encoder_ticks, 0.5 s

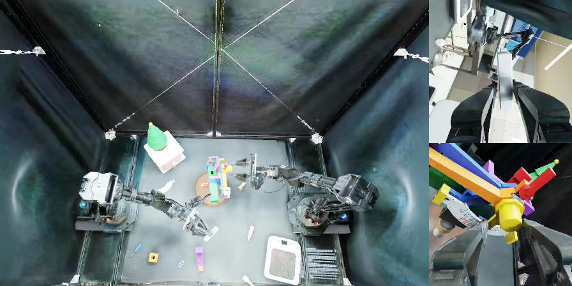R joints -38 -10 54 -49 -45 -12, 153 -78 223, 8 98 -16, 71 6 70, 41. L joints -1 8 49 34 -58 -127, -121 19 193, -50 -87 -7, 25 -22 94, 15. Camera -217 19 1256, 44 -1 -90, 1 -100 2
1614,1930,2666,1488,1531,1917,41,2034,2139,2603,2436,1390,607,15

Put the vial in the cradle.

1623,1938,2650,1503,1539,1908,35,2034,2139,2603,2436,1390,607,0
